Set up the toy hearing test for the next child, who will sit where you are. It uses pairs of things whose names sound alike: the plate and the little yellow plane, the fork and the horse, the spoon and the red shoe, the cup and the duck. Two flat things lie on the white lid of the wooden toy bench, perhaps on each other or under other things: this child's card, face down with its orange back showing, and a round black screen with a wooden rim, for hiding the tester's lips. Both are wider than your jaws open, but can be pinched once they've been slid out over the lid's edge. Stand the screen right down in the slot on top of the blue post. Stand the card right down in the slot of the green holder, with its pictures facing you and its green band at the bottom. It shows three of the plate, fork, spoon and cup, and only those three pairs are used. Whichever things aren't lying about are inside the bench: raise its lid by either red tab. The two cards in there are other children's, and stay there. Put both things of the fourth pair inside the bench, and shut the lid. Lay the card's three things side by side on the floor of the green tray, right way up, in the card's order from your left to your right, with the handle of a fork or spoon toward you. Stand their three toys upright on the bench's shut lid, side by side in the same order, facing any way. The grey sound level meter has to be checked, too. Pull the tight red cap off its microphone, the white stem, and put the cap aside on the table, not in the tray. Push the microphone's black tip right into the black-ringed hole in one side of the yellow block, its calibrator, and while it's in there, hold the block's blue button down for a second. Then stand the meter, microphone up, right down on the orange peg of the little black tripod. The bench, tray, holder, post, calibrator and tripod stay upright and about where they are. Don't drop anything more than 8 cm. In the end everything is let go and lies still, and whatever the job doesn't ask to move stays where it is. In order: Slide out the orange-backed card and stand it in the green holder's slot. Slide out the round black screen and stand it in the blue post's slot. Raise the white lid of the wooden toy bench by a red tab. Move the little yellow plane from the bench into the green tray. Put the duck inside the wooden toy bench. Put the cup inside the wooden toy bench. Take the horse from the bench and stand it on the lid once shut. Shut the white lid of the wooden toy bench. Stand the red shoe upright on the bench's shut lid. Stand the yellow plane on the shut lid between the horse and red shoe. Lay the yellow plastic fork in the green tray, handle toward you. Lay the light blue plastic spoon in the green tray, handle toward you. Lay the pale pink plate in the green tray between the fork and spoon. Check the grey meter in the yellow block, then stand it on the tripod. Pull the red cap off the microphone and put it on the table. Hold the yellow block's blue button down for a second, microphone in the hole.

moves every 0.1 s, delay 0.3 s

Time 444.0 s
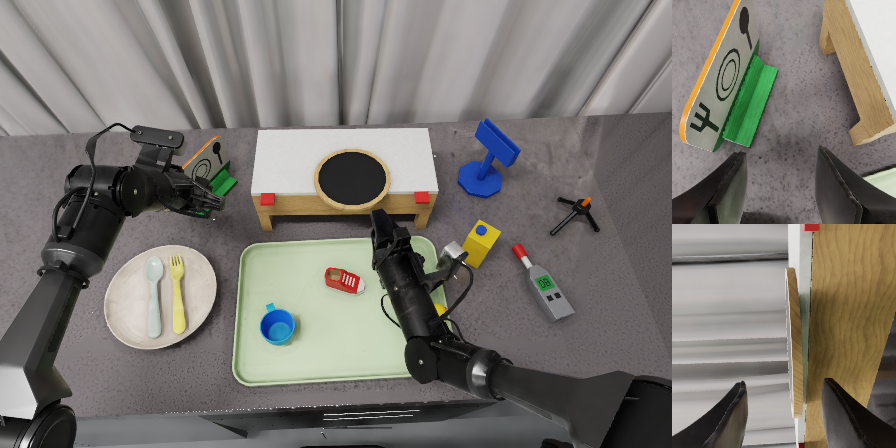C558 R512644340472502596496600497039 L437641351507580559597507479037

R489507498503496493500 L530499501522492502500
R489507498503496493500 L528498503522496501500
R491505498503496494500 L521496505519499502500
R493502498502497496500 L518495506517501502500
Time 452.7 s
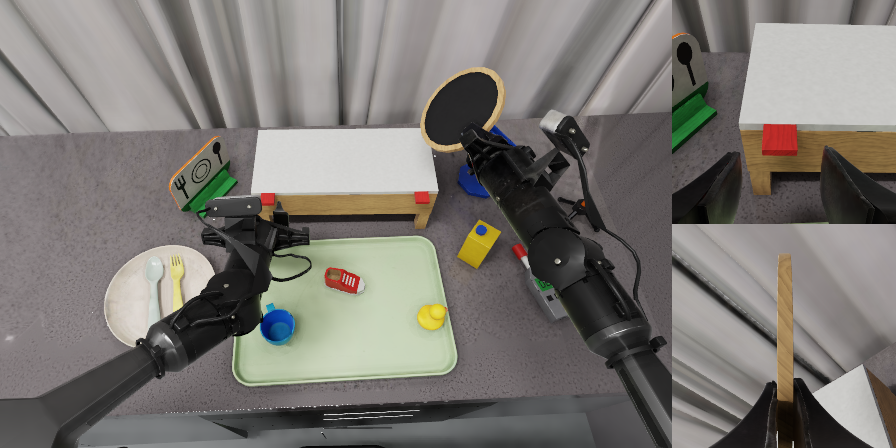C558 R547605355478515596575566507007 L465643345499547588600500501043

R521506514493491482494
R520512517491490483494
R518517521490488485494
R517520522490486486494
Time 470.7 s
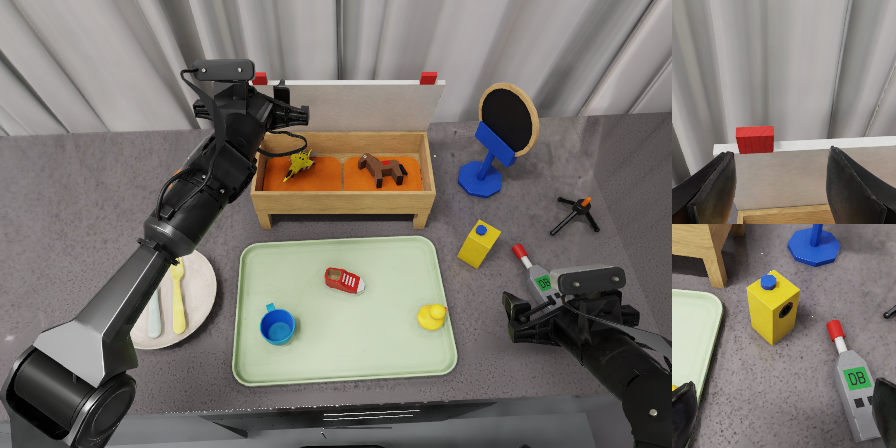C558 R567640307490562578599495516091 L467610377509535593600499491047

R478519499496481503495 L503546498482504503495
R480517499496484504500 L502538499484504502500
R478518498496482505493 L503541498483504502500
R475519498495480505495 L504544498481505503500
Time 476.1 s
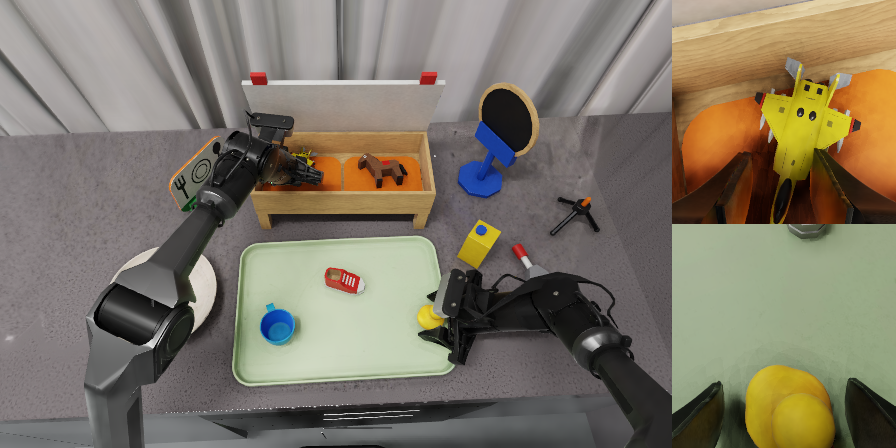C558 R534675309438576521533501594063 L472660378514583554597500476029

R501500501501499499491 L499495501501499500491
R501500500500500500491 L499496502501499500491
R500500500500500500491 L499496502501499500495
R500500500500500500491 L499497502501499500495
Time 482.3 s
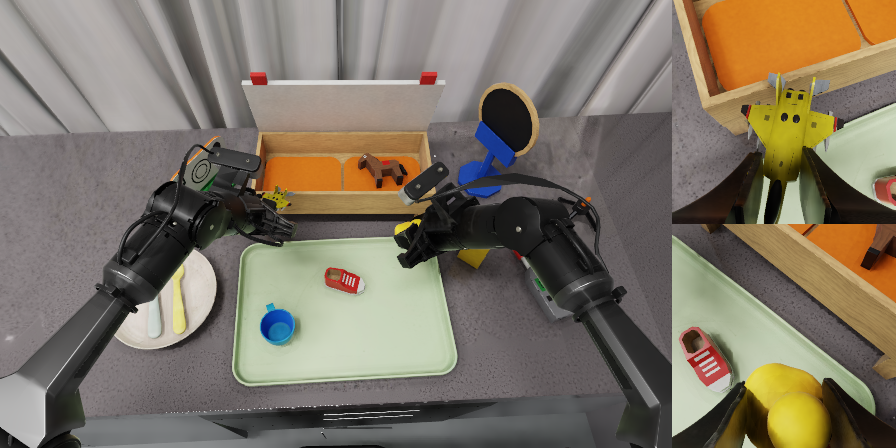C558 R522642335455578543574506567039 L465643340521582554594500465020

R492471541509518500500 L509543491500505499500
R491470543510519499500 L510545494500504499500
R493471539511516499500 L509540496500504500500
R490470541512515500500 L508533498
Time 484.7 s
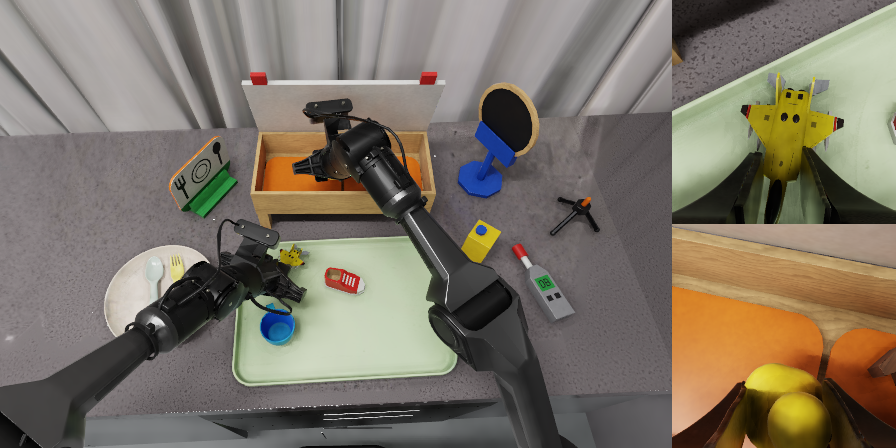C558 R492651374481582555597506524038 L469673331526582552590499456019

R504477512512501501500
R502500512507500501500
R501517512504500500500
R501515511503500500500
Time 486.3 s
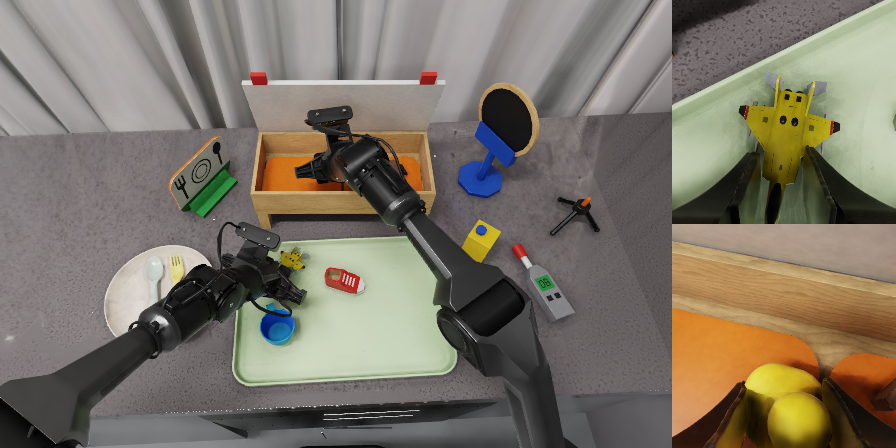C558 R492657379481576562597504525038 L469675331527581551589499455022

R503498508504500500500 L500500500500500501517
R503498507503500500500 L500500500500500501508
R504496507503500499500
R504496507503500499500
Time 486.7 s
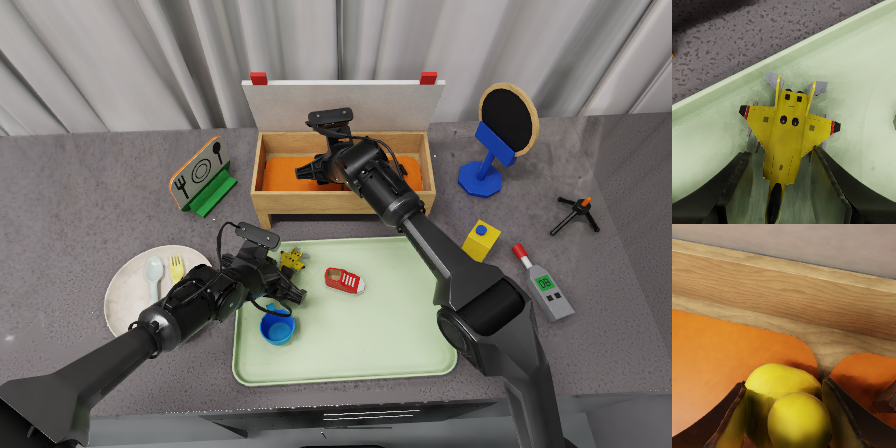C558 R493657380481576563597504525038 L469675331527581551589499455034

R504496507503500500500
R503496506
R501497504
R500498502501500500514
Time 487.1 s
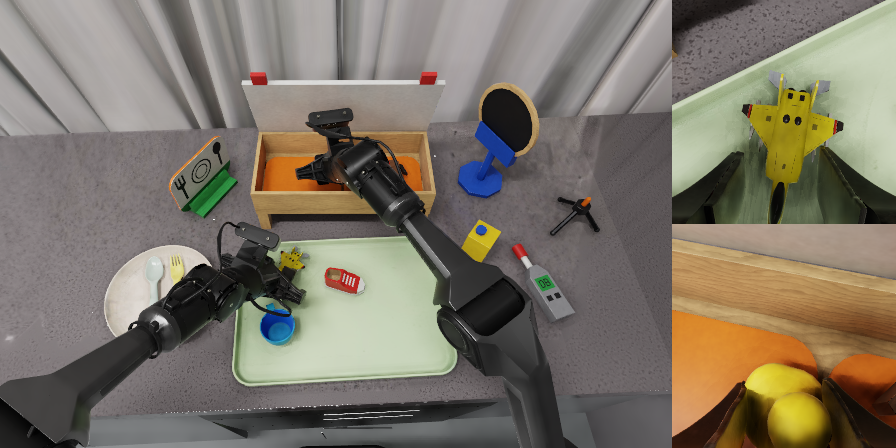C558 R493657380481575563597503524038 L469675331527582551589499455039

hold
R499499500501500500496
R500500500500500500491
R500501500500500500495
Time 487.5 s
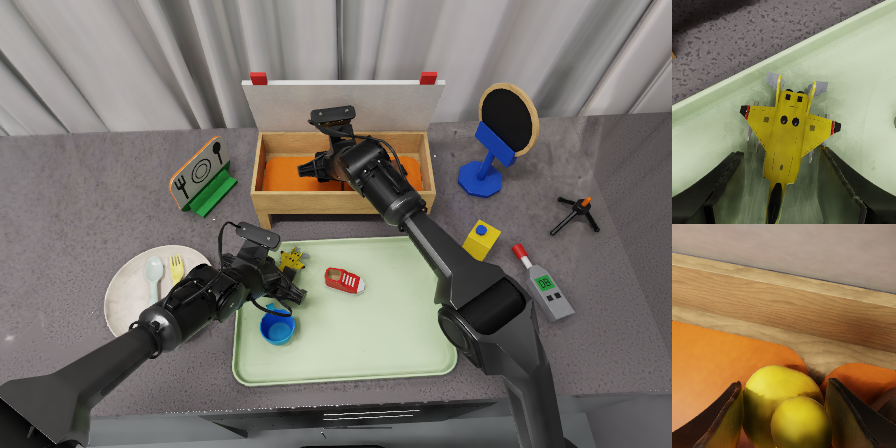C558 R493657381481574564597503524047 L469675331527581551589499455039

hold
hold
hold
R500501499500500500526
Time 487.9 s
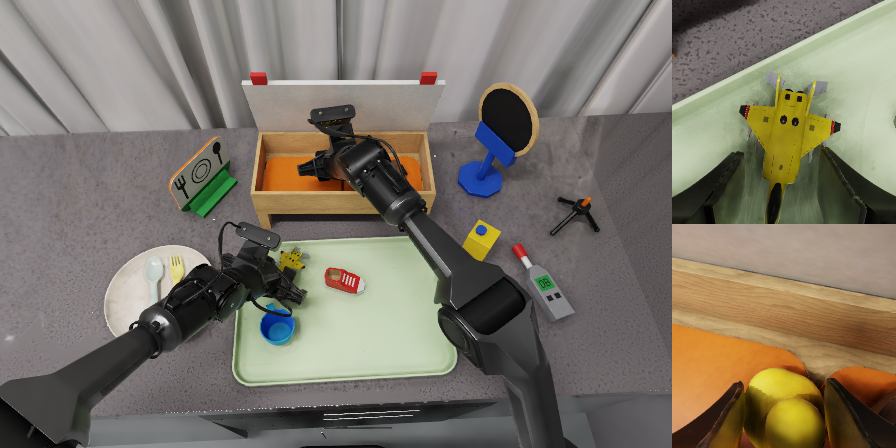C558 R493656382481574565597503524042 L469675331527582551589499455039

R500501499500500500526
R500500499500500500513
R499498500
R499497500
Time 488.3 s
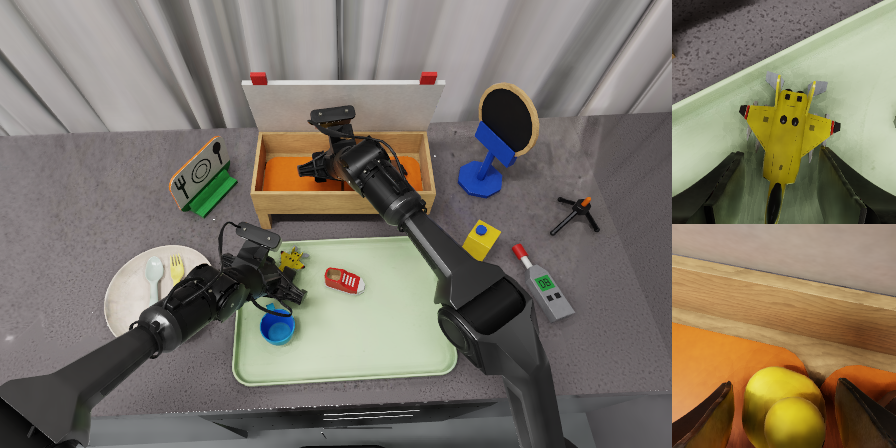C558 R493657382481574565597503524060 L469675331527582551589499455039

R500497500
R500497500
R499497500
R499497500
R499498500
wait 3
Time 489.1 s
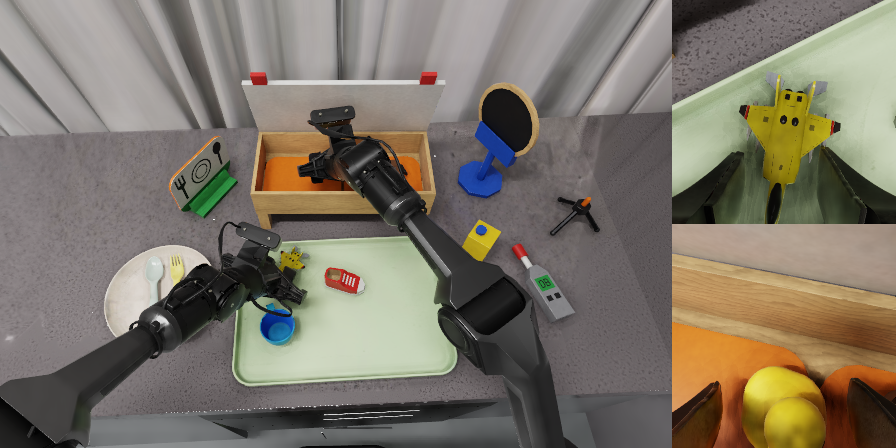C558 R493657382481574565597503524067 L469675331527582551589499455039

R499498497 L499498499
R498497495 L499496497
R500492491 L497491494
R502489488 L496485492
R507482484498500499500 L494476488
R510478482497500499500 L494470485501499499500
R521479481494502497495 L496465480501497499511
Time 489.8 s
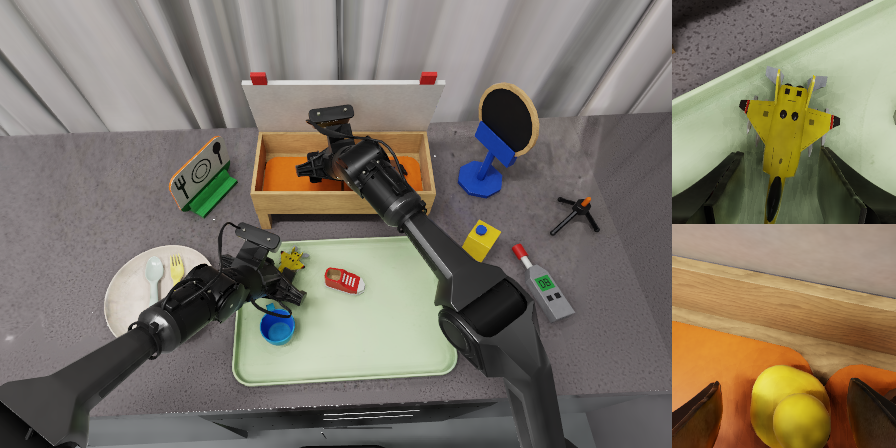C558 R493654380481573565597503525067 L469674330526582551589499455039

R529481482492503497495 L498463476501494499511
R530485486491503497491 L499468477501493500506
R535498487490504497491 L499473475501490500515
R539510486488504496491 L498476471502488500515
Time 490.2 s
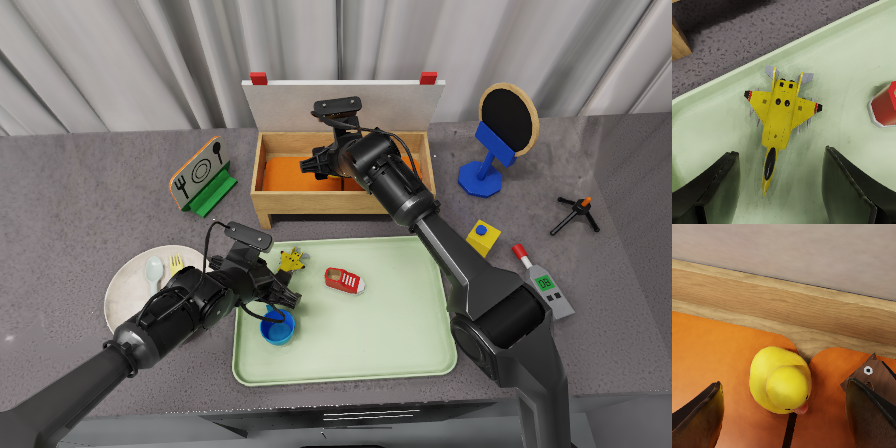C558 R497646375483575564597502523064 L468665325526582552590499456046

R535516487488503496491 L497479473502488500507
R529522488489502497491 L497491471503486500514
R522525490490502498491 L497501469503485501514
R514522492492501498494 L495506478502488502507
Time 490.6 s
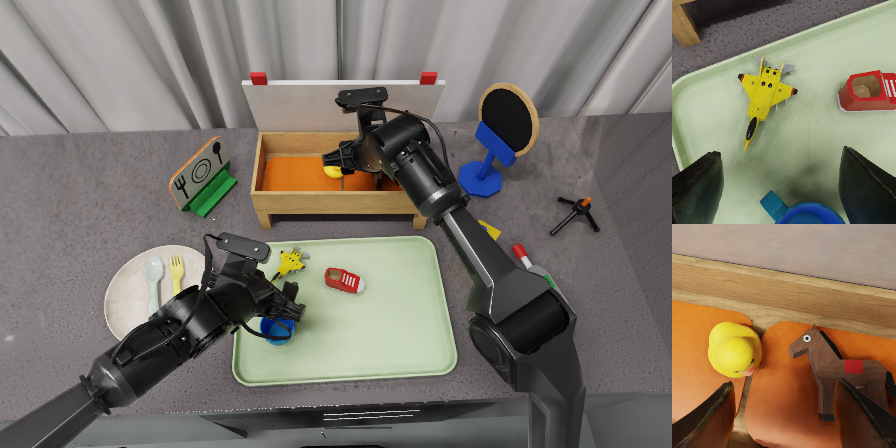C558 R508642372488580559598501519051 L469655315522581555594498465064

R507517496495500499500 L491513484502489503508
R502513498496500500500 L490517487503491504507
R501511499497500500500 L490519488503492505500
R501510499 L490517492503493505500
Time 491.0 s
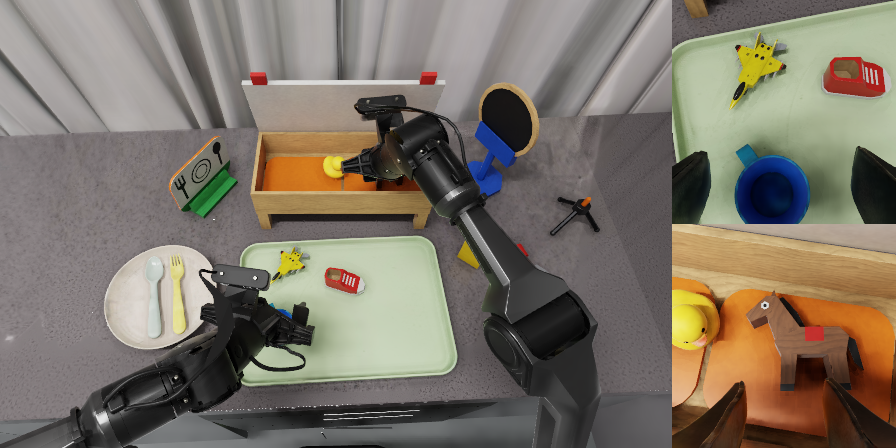C558 R515645369492584553599500516040 L472653305517579559597495478079

R501511499497500500500 L489514495503494506500
R501509500 L488511498503495507500
R500507500 L487511500503496508500
R500505500 L487512500503496508500
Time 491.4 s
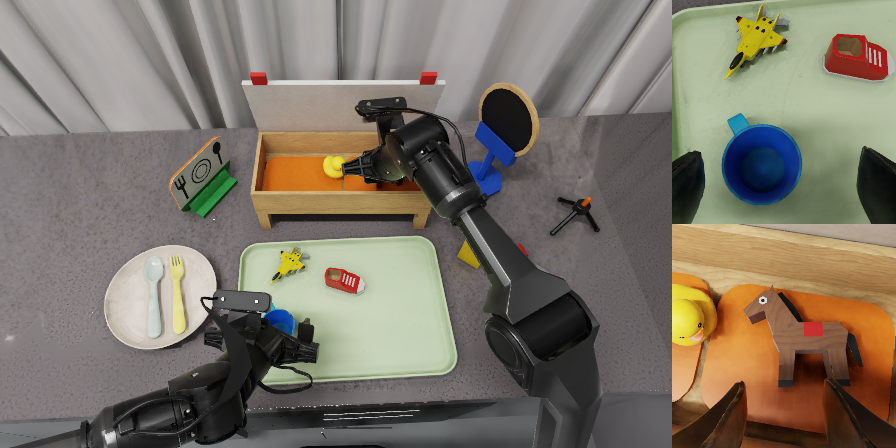C558 R515646369492585552599500516040 L472658300515578561599493485084

R500505500 L487513500503496508500
R500504500 L487513500503496509500
R500503501 L487513501504496509500
R500502501 L486511504504497509500
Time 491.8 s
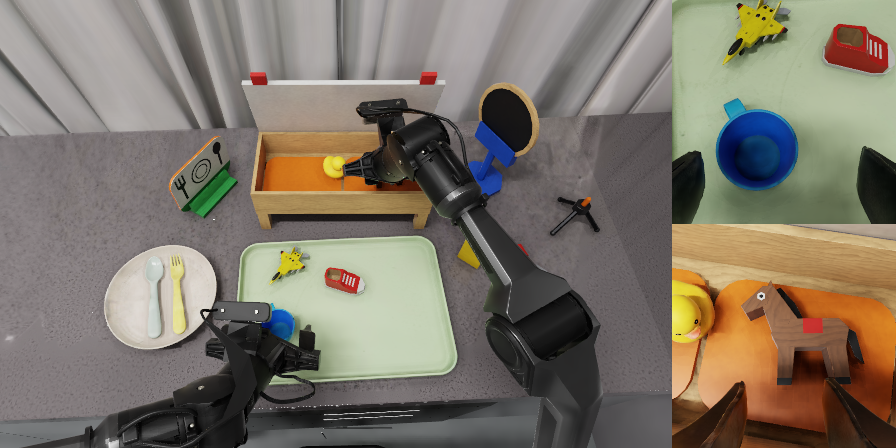C558 R515647368491585551599500516040 L473660297515578561599491488084

L485508506504497510500
L486506507503498510500
L486506507503498510500
L486505507503498510500
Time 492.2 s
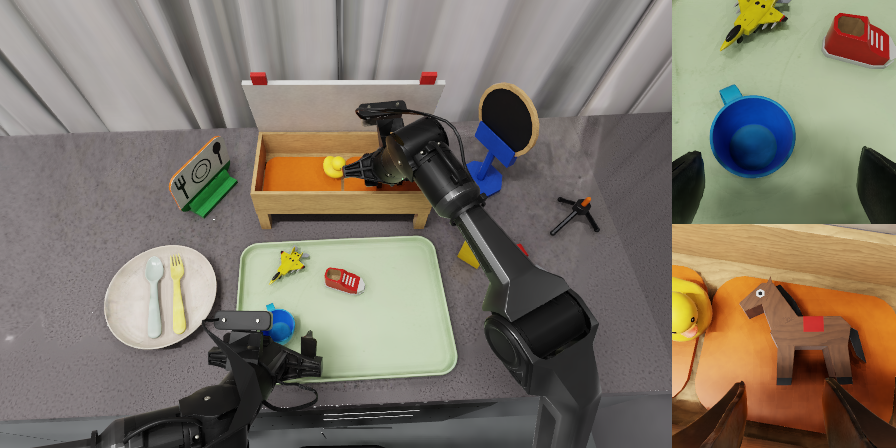C558 R515648368492586551599500516040 L473661296515577562599490489084

L486505507503498510500
L488504505503499508500
L492503504502499505500
L495502502501499503500
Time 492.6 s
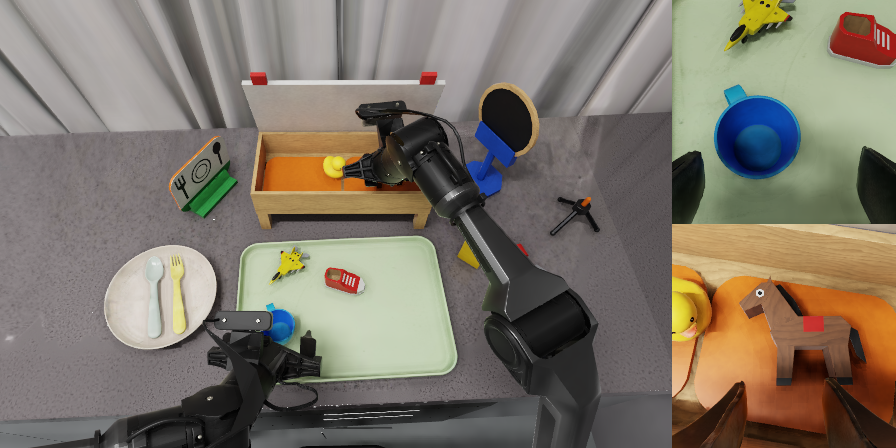C558 R515648368492586550599500516040 L472662297511577563599494490084

L497501501
L498501500
hold
hold
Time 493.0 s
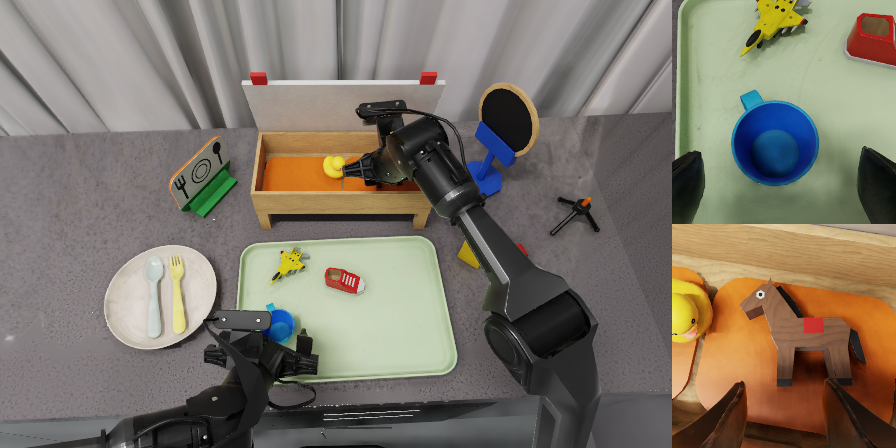C558 R515648369492586551599500516040 L470663298507577564600498491084

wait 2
R500504501 L499502503
R500507502 L498504506500499500500
R499513505 L498508510
R499519507 L501511512501499499500
R498521509 L504512512
R498520509 L505512512
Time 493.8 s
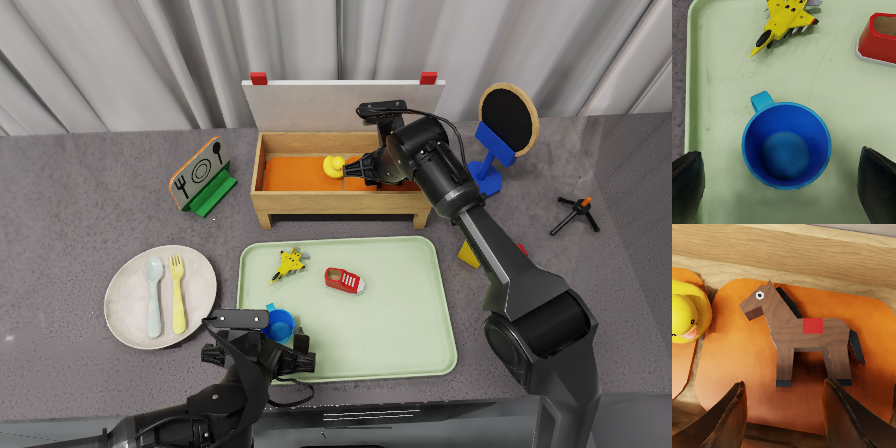C558 R515649369491586551599500516040 L468664299504577564600501493084

R498517509 L505511511
R499515508 L504511510
R499512507 L504508508
R499509505 L504505506
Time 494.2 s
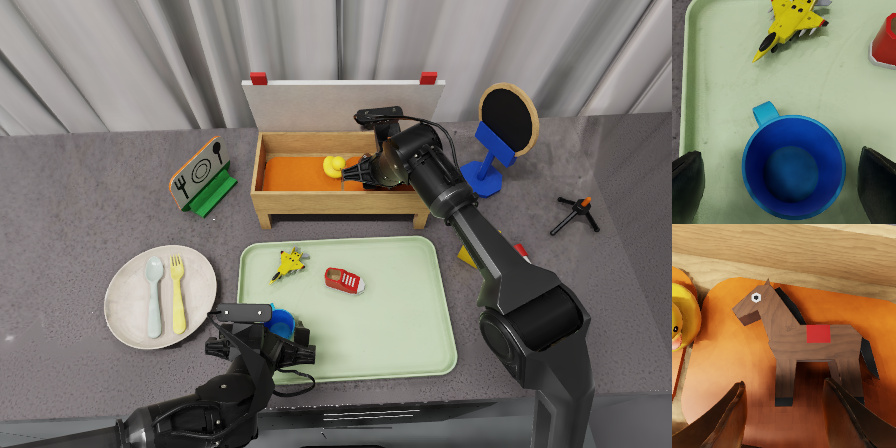C558 R515654371492586550599500517040 L468668303503576565600501493084

R499506503 L504502503
R499502501 L503500501
R500502500500501500494 L503500500499500498494
R500501500500501500494 L502500500499500498494
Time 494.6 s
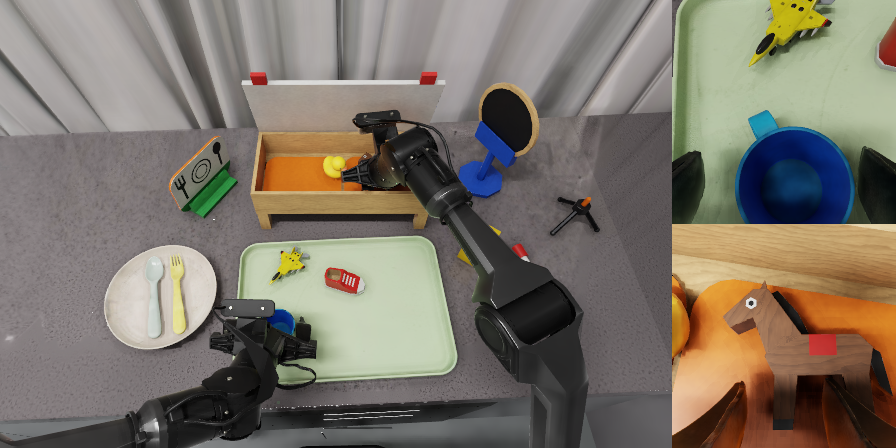C558 R515658373492586550599500517040 L468671305504576565600501493084

R500501500500501500488 L503499500499500498488
R500501500500500500488 L503499500499500498488
R500501500500500500488 L502499499500500498488
R500501500500500500488 L502499499500500498488
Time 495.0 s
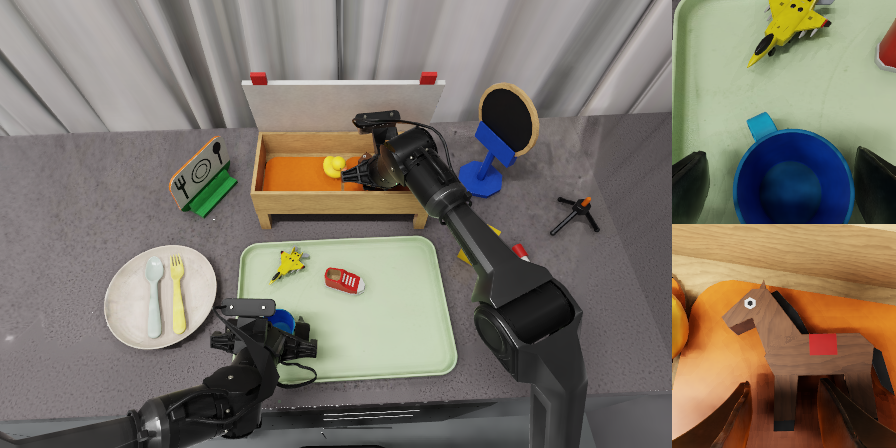C558 R515658374492586550599500516032 L469671306504576565600501493076

R499500500500500500489 L501499500500500499488
R500500500500500500491 L500499500500500499488
R500500500500500500493 L500499500500500499488
R500500500500500500495 L500499500500500499494
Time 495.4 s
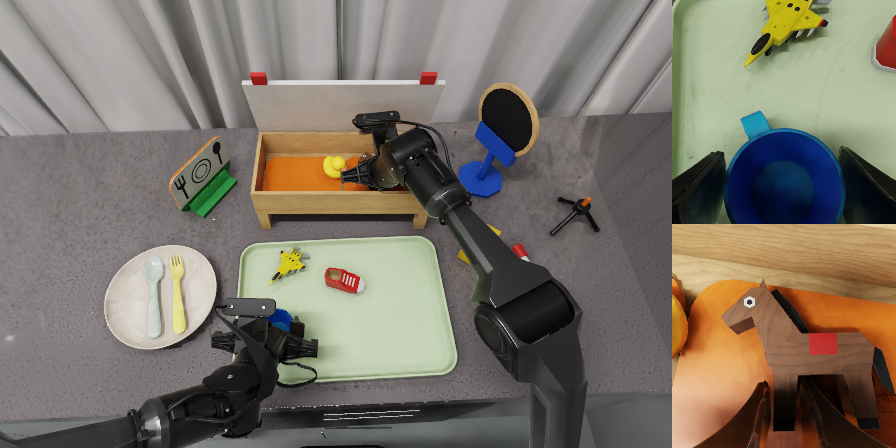C558 R515658374492586550599500516012 L469671306505576564600500492057

R500500500500500500495 L500499500500500500494
R500500500500500500504 L500499500500500500494
L500499500500500500504
hold
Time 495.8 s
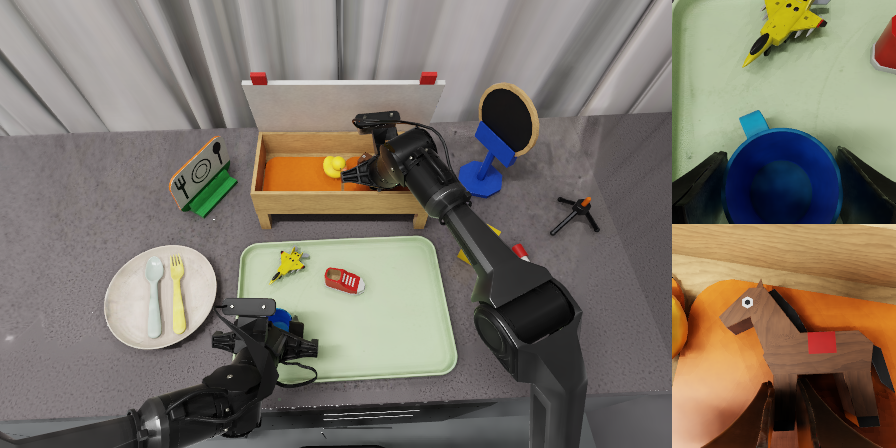C558 R515658374492586550599500516011 L469671306505576564600500492057

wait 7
R500495500 L500495500
R500491500502500501500 L500490500
R500479500503500502500 L500480499
R500468499505500503500 L499474499
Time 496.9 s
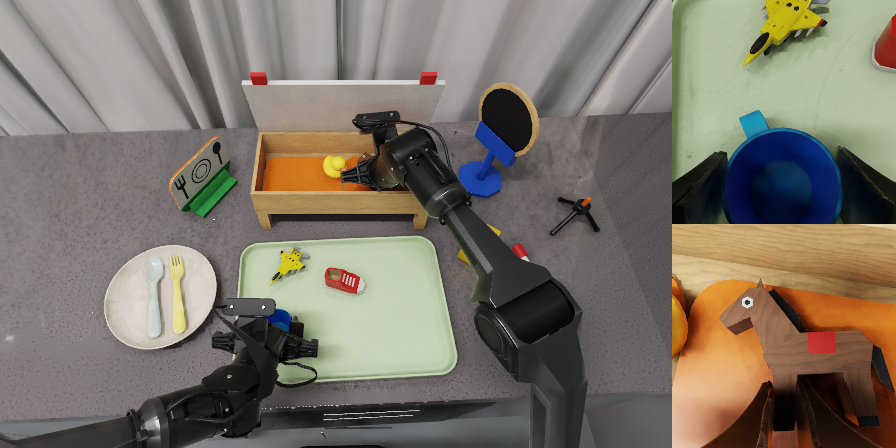C558 R515658374492586550599500516011 L469671305506576564600499492057

R500464499506500503500 L498478499
R501466498505500503500 L499486498
R501471498504500502500 L500493498
R501476497503500502500 L501495499
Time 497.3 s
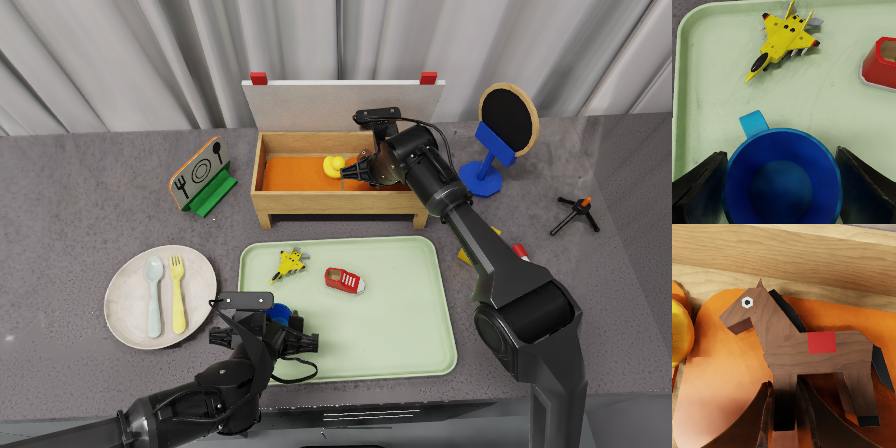C558 R514654374491584553599501516011 L470663306506576565600498493057

R501478497503500502500 L501496499
R501481498503500502500 L502496499
R500480498503500502500 L502498499
R500480498503500502500 L502499499
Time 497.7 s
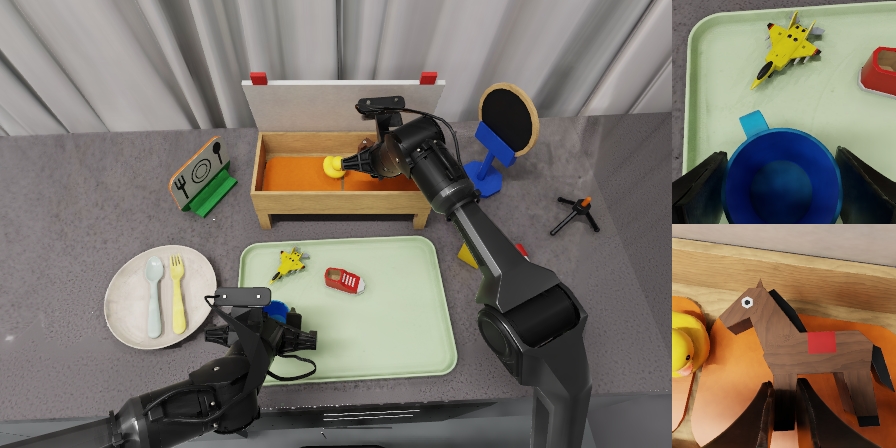C558 R515649374490583555599502516011 L469662305505577564600499494057

R500479498503500502500 L502499499
R500482498503500502500 L502499499
R500485498
R500487498
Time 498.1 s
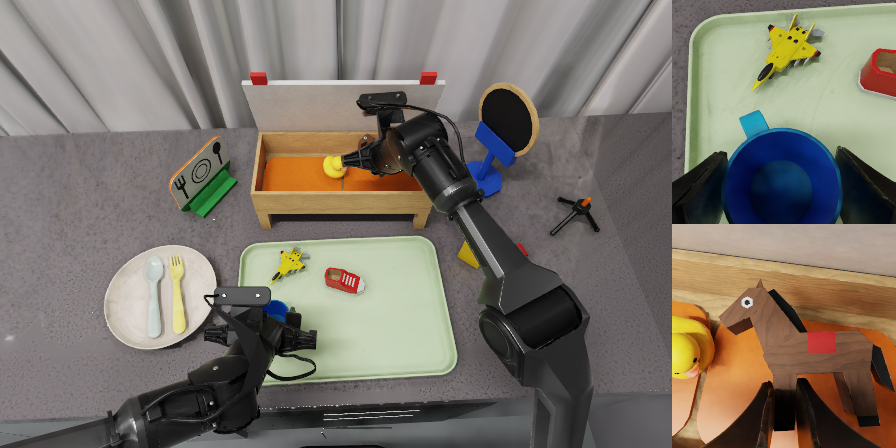C558 R515646374489582556599502516011 L469661305505577564600499494057

R500488498
R500489498
R500489498
R500491498
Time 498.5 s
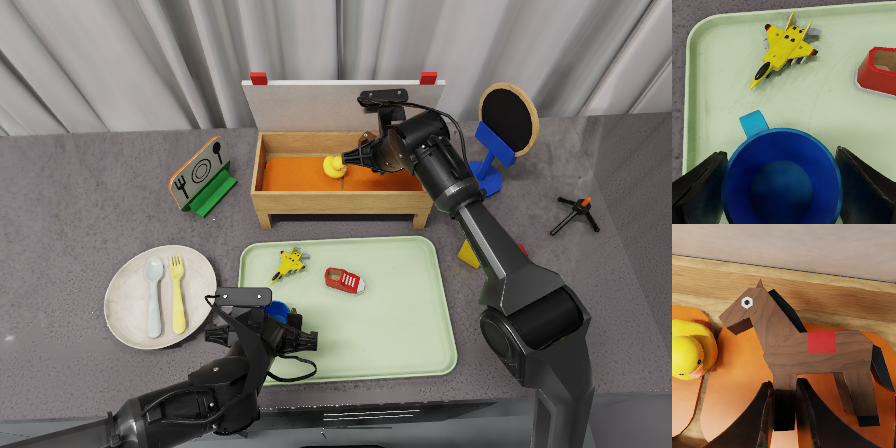C558 R515645374489582557599502516011 L469661305505577564600499493057

R500495499
R500498500
hold
hold
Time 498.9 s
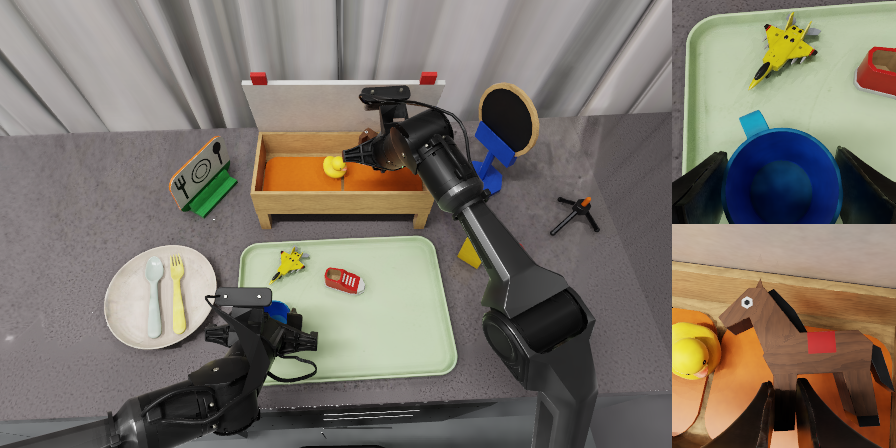C558 R515643374488581558599503516011 L470661305505577564600499493057

R501497494 L500495508501498499500
R503495488500499500500 L500490516501496499500
R506492477501498500500 L501482525501495499500
R508492471502497500500 L501479531501494499500
R508491469502497500500 L501478532501493498500
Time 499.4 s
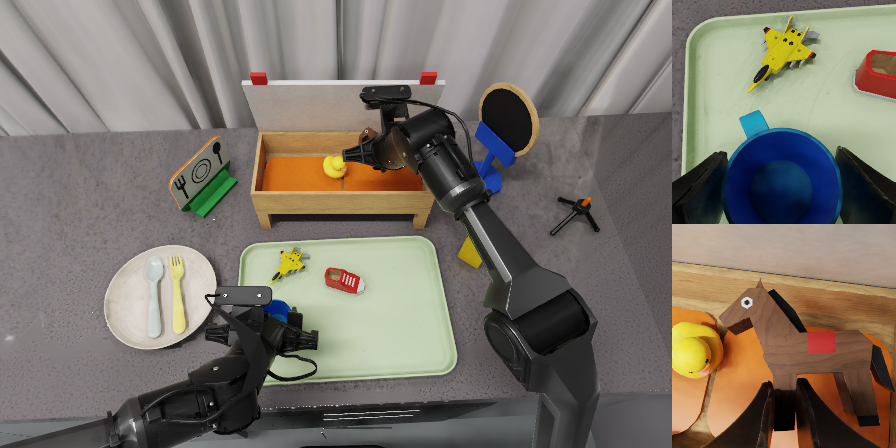C558 R515641372488581558599504516011 L470659307506576565600498494057

R507492467503496500500 L501476531501494497500
R507495465503495500500 L502473531502495497500
R507498464504495500500 L503471530502496496500
R504501475503496499500 L503480522502497497500
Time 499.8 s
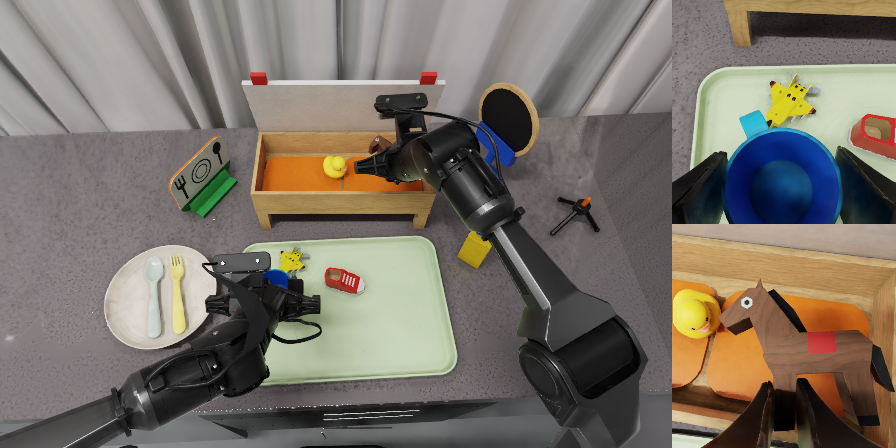C558 R520636361486580559598504517011 L470650317502574568600496502057

R503504475503495499500 L503479522502498496500
R504506472503494499500 L503475524503498495500
R505507466504494499500 L504469528504498495500
R502508476503495499500 L504475522504499495500
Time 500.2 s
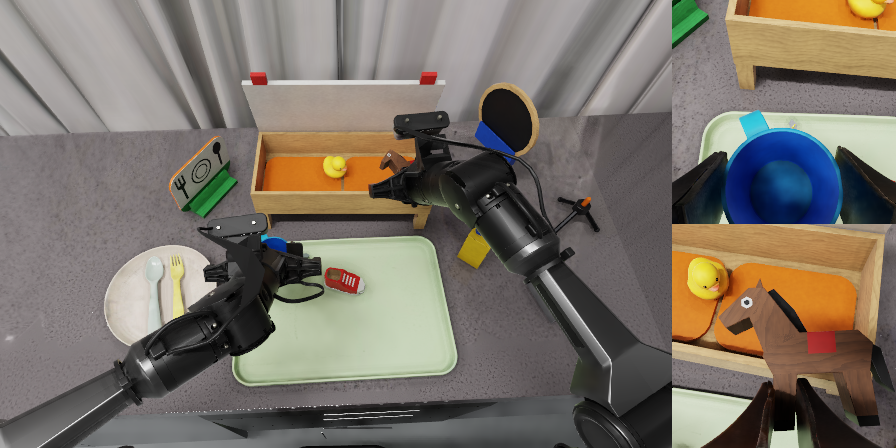C558 R523633349483577562598505521011 L470642326501572570600493506057

R501510476503494499500 L505475523504499495500
R501514473504493498500 L505472526505499495500
R501516467505492498500 L506467531506499495500
R499515478504493498500 L505474524505500495500
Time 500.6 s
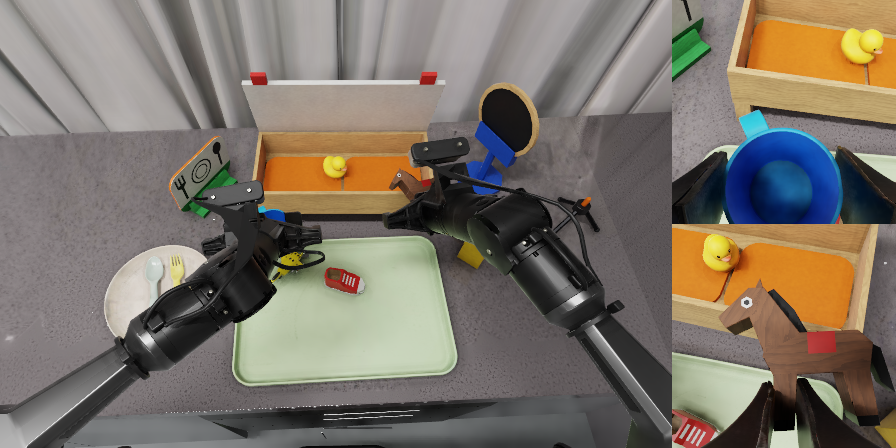C558 R526631338479574564597505525011 L470634332501570572599490509057

R498517479504493498500 L505475526505501496500
R497520477504492498500 L506473530506501496500
R497523472505491498500 L506468536507501496500
R496520482504493498500 L506474527506502495500
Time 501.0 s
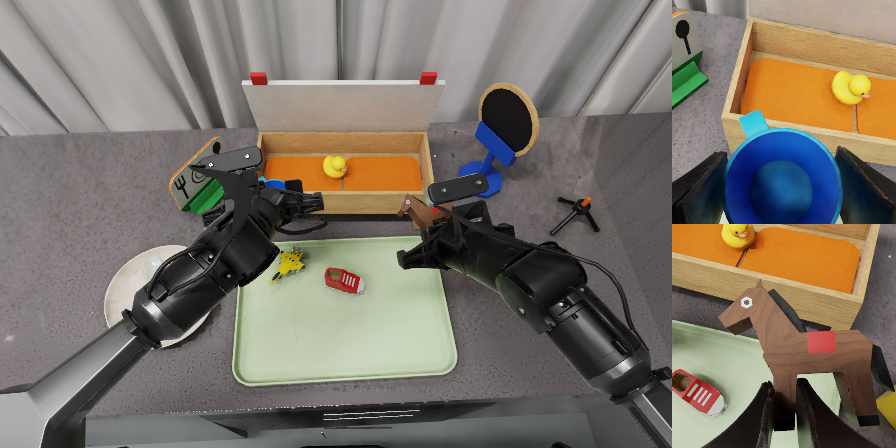C558 R529632325474569568595504532011 L471626341500567574599488511057

R495519490502494498500 L506481530505502497500
R494518494501495497500 L506486536504503498500
R493519494501495497500 L506487542504503499500
R493517499500496497500 L506497541503504500500
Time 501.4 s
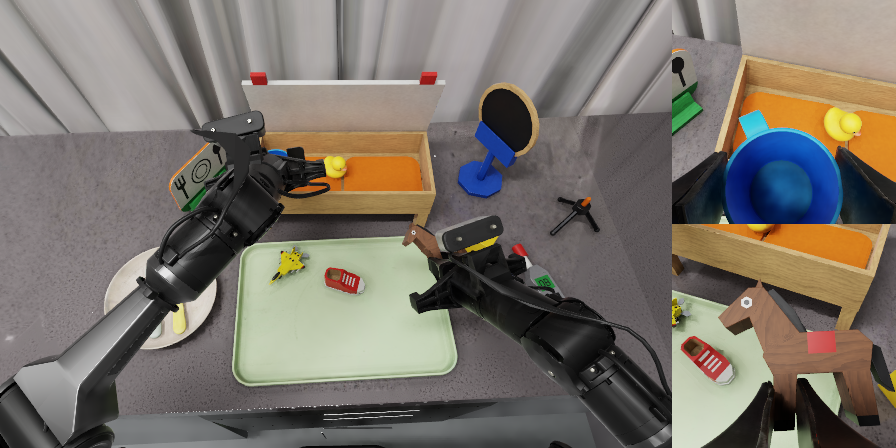C558 R531634315468564570592502540011 L472620351499565576599487512057

R492515505499498497500 L505504538502504501500
R492514508498499497500 L506509537501504502500
R491514508498499497500 L505501526503503500500
R492514508498499497500 L504502522502504499500
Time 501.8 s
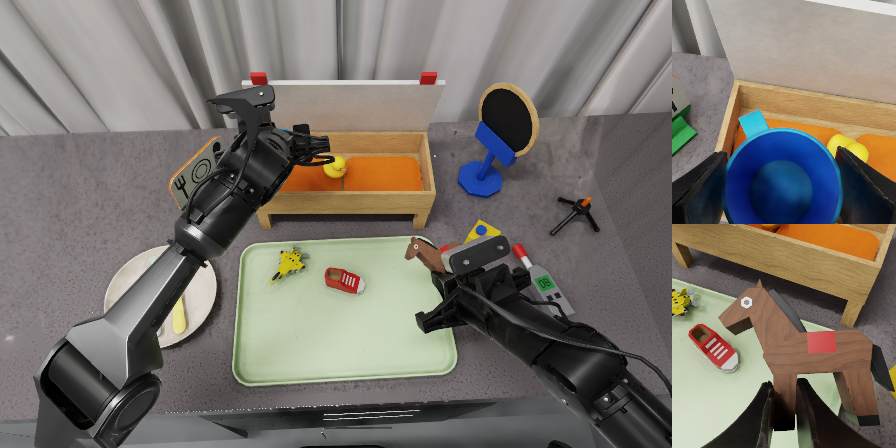C558 R531635312466562571590501543011 L472623363497567575599492511057

R492515509498498497500 L504504522502504498500
R493514508498499497500 L504509526501504499500
R495512506498499497500 L504508523502504499500
R498506503 L503503519502503499500
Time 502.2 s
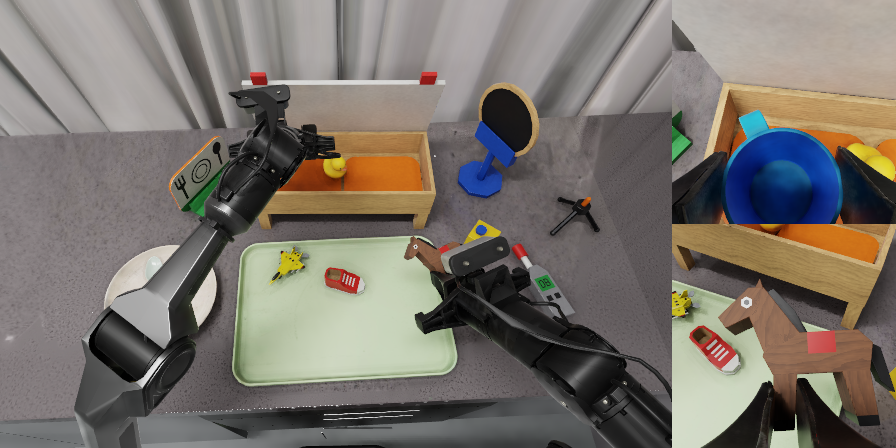C558 R530636312466561571590501543011 L473634373494571570600500509057

R499502501 L503490512505503496500
L503478507506502494500
L502472504507502493500
L503471503508502494500
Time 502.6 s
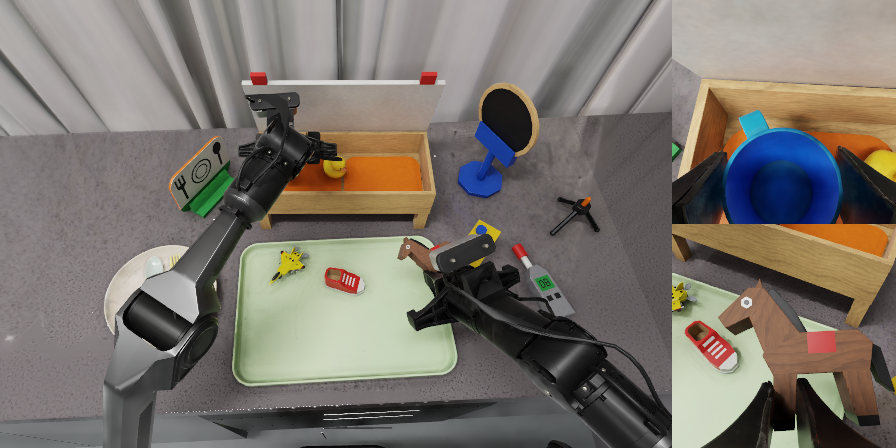C558 R529638314467563570590500544011 L473644378491575566600506507057

L502472503508502494500
L503473503508502494500
L503479504507502494500
L503489504505501496500
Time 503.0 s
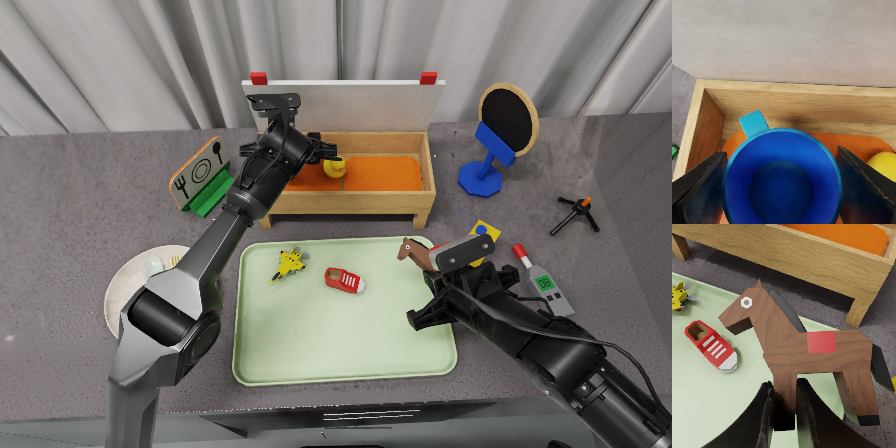C558 R529639314467564570590500544011 L473645379492575566600505507057

L504507506503501498500
L505518507
L504515506
L503511507502500498500
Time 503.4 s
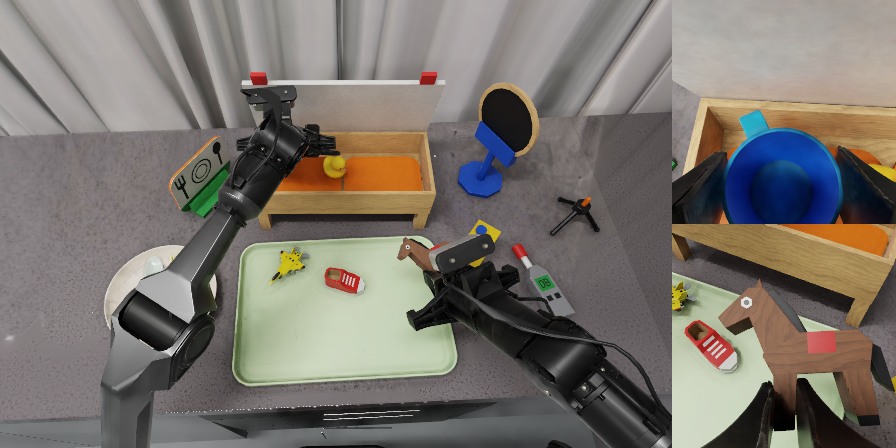C558 R529639314467564570590500544011 L474642380495572569600502505057

L502510507
L502510507
L502511506
L502507505
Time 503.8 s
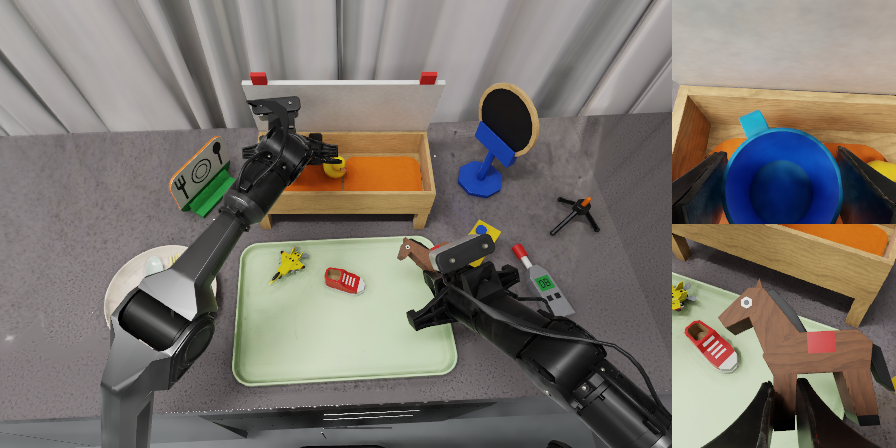C558 R529639314467564570590500544011 L475647381496572569600501505057

L501507504
L501507504
L501508505
L501506505
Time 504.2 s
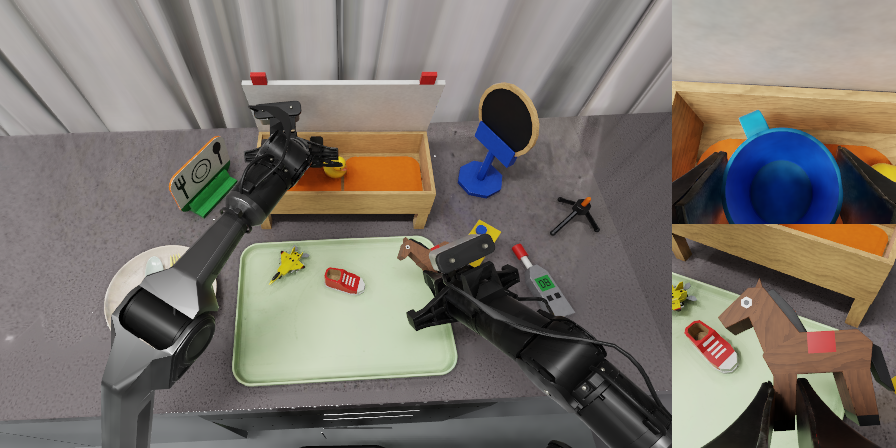C558 R529639314467564570590500544011 L475650382496572569600500505057

L501505504
L501505504
L501503503
L501502503
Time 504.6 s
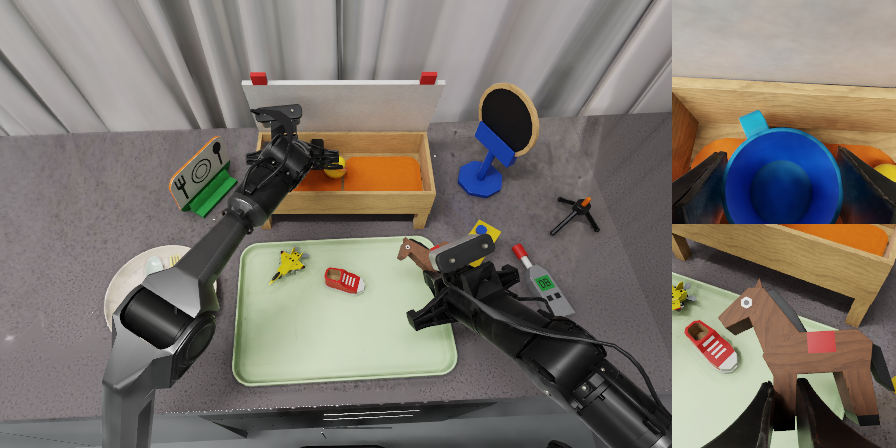C558 R529639314467564570590500544011 L475652382496572569600500505057

L501501503
L501501502
L500500502502500500514
L500500502
